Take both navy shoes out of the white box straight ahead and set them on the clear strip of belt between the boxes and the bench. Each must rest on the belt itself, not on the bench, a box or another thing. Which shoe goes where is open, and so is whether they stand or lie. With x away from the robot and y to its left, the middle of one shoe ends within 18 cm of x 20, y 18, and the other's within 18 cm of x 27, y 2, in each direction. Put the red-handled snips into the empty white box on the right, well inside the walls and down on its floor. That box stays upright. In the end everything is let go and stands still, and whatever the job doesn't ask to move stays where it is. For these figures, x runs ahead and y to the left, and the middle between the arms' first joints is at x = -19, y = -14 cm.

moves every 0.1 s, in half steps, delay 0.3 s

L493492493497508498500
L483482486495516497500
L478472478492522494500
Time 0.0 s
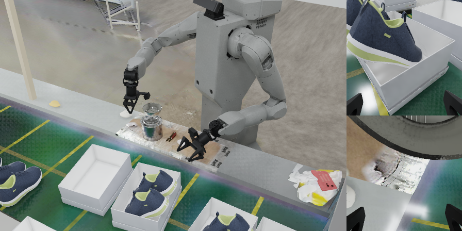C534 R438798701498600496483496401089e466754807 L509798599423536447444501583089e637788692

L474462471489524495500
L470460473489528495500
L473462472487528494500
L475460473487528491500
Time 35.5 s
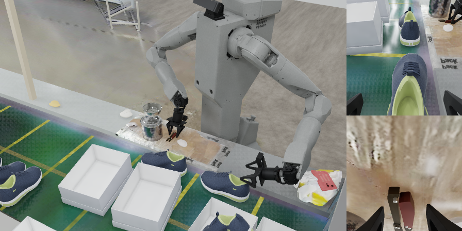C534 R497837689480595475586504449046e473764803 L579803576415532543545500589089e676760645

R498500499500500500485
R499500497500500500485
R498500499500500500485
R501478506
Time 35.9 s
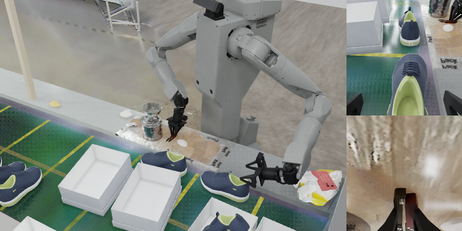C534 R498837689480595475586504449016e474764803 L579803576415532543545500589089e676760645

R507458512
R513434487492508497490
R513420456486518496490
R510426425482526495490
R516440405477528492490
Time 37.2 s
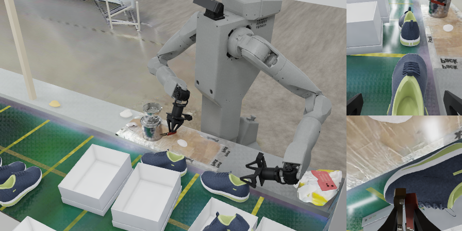C534 R494810660475589461555480419016e477775784 L579803576415532543545500589089e676760645

R437468443489534488490
R429468445489534488490
R423470446488534489490
R425472447489534488490
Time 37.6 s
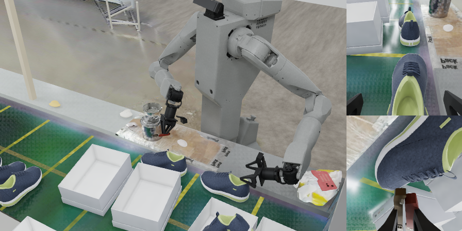C534 R483804648473588460531469410016e479779775 L579803576415532543545500589089e676760645

R425476450490534486490
R425476450489534488490e486492445
R424478452491534489490e485488444
R420476454492534487490
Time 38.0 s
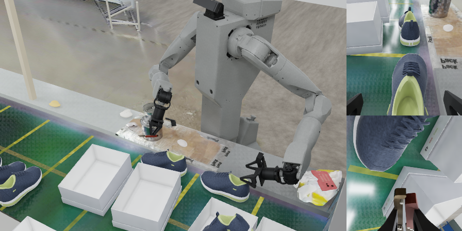C534 R467799639470587461505460408016e479780765 L579803576415532543545500589089e676760645

R424476452490534486490
R431480452490534486490
R437484453490534486490
R439484454490532486490
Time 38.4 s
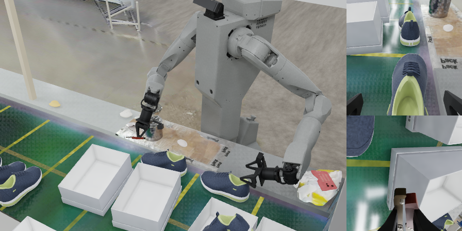C534 R453797632468587463481456412016e477779756 L579803576415532543545500589089e676760645

R438484456489532488490e490482443
R440484457489534488490e489478445
R439484462491534489490
R442484461489532491490
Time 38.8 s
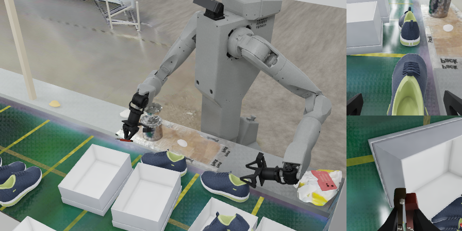C534 R437794623468588466453454425016e478777743 L579803576415532543545500589089e676760645

R448490463489532491490
R450494467489534488490
R452496471491532489490
R452494471491530489490
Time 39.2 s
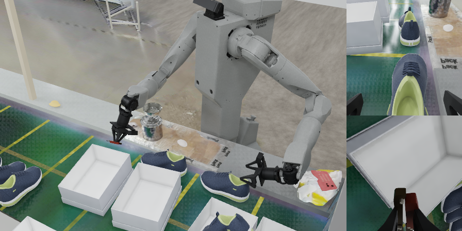C534 R426793617467589468435454440016e477774734 L579803576415532543545500589089e676760645

R466492475493522493490
R476492479493516496490e520492456
R490494486497508498490e519500472
R506496487
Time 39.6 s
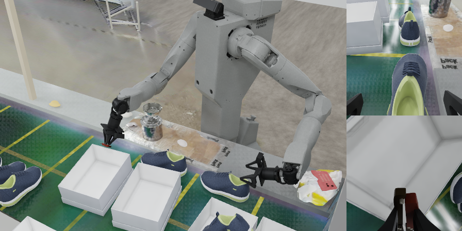C534 R414793612467590471418457462016e478771723 L579803576415532543545500589089e676760645

R513500492
hold
hold
hold
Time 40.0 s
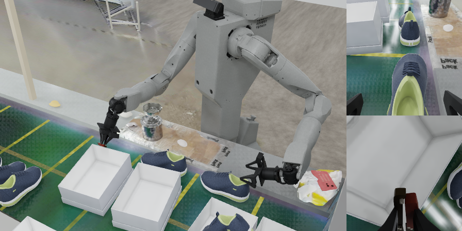C534 R410791610465589470416456468016e480770718 L579803576415532543545500589089e676760645

R496514492501504496490
R488526485501508491490
R486532478502510489490
R483526474503510492490
R482520473502510494490
R483524474501510491490e511474452
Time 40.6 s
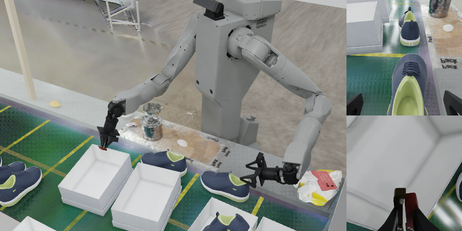C534 R410797609469591473413462470016e481769715 L579803576415532543545500589089e676760645

R488536478501510491490e513478456
R493546481502508494490
R498554484502504494490
R498558489502504494490
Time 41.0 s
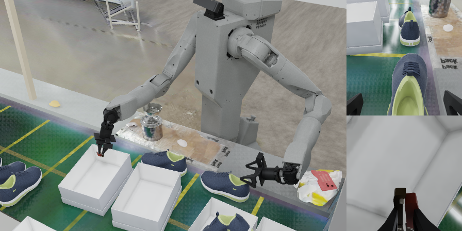C534 R406804605473593476408467477016e482765707 L579803576415532543545500589089e676760645

R496558492502504497490
R497556493501504496490
R503554492
R502546494501502498490
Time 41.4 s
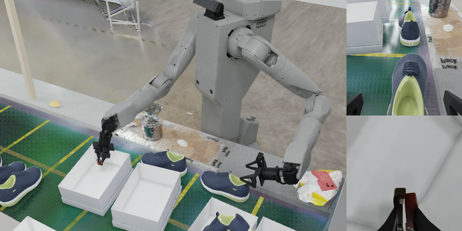C534 R405816604475595479406471480016e484762701 L579803576415532543545500589089e676760645

R502530494
R500520493498502499490e489484491
R496516492e487484494
R489512498500502500490
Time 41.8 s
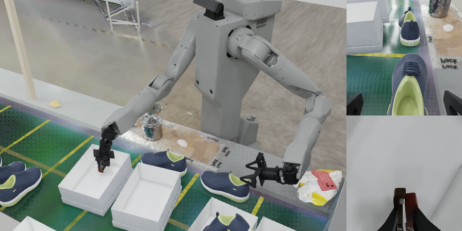C534 R405828604477595481405474482016e486760698 L579803576415532543545500589089e676760645

R486512503
R494506498
R500504493
R501504491
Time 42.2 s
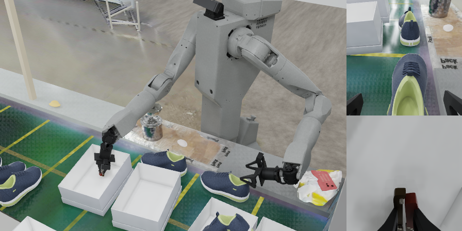C534 R405832603478596481405475483016e485758696 L579803576415532543545500589089e676760645

R499508494
R496508495500502500490
R496504495e487482494
R497494493e488488499
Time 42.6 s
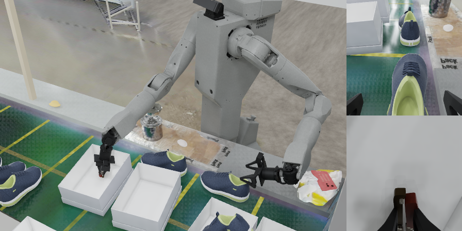C534 R405835603478596481405475483016e485756695 L579803576415532543545500589089e676760645

R492494502
R487496506
R492498504
R494496501
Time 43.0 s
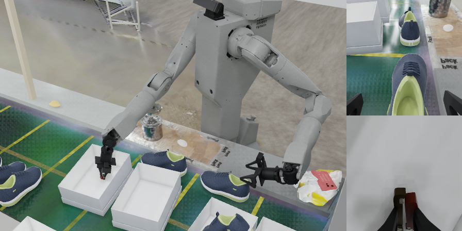C534 R407836601479596480404476484016e484755693 L579803576415532543545500589089e676760645

R494496501
R496500502
hold
hold
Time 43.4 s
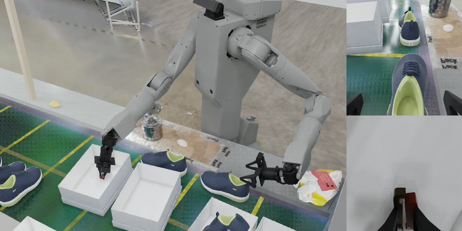C534 R406836602479596481404476484016e484755694 L579803576415532543545500589089e676760645

R498496499
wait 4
R500500500500500500529
R500500500500500500529
R500500500500500500523
R500500500500500500505
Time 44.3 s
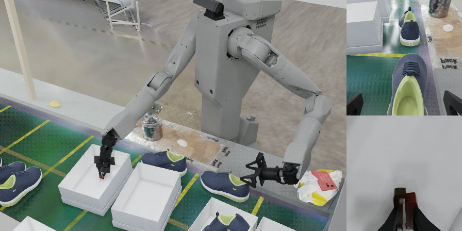C534 R406836602478596481404475484018e484755694 L579803576415532543545500589089e676760645

hold
hold
hold
R500482500
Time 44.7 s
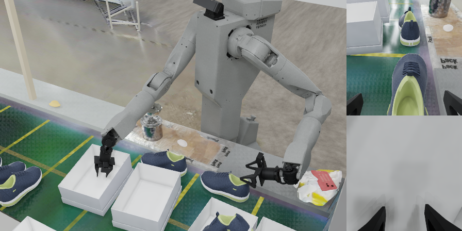C534 R406836602478596481404475484043e484755694 L579803576415532543545500589089e676760645

R500464500
R498450499
R499450502
R501448503
R504452508
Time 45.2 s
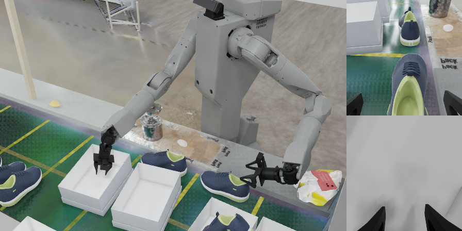C534 R405830602478596480404475484043e483756696 L579803576415532543545500589089e676760645

R505452511499500502500
R505450511
R507450512498498503500
R508450513497498505500
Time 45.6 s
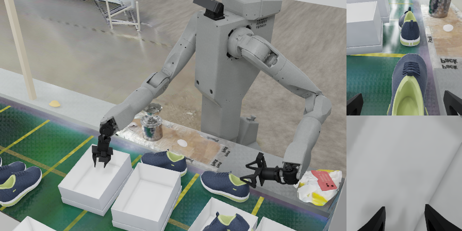C534 R405817602478595480405474484043e480758700 L579803576415532543545500589089e676760645

R507446514497500505500
R509444516497500505500
R509444516495500504500
R510444514495500504500
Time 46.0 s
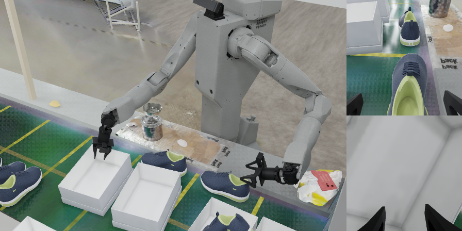C534 R406805603475594478405471484043e478761706 L579803576415532543545500589089e676760645

R508466510e510512507
R506488506e522512493
R511506498
R522514493
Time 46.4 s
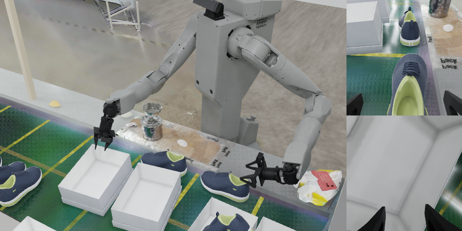C534 R407792606472593475406468486043e476763711 L579803576415532543545500589089e676760645

R512510496
R508506498
R507506497
R506506499
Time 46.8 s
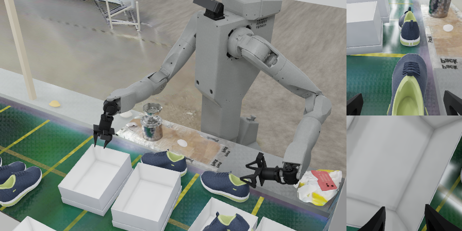C534 R407791607471592475407467486043e477764711 L579803576415532543545500589089e676760645

R506504499
R503504499
R503502499
hold
hold
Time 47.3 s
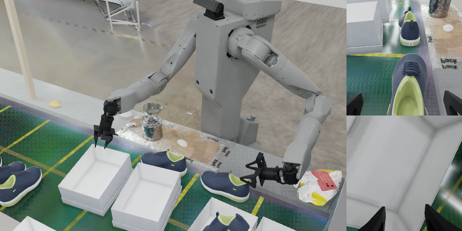C534 R408792606472593475406468486043e478764711 L579803576415532543545500589089e676760645

hold
hold
hold
hold
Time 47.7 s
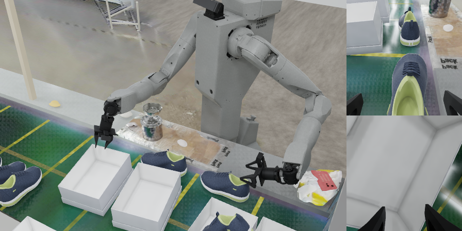C534 R408792606472593475406468486043e478764711 L579803576415532543545500589089e676760645

hold
hold
hold
hold
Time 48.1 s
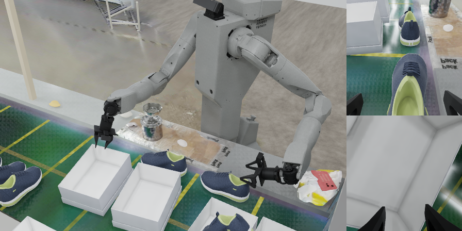C534 R408792606472593475406468486043e478764711 L579803576415532543545500589089e676760645

hold
hold
hold
hold
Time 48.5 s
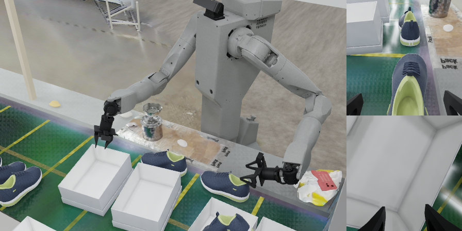C534 R408792606472593475406468486043e478764711 L579803576415532543545500589089e676760645

done
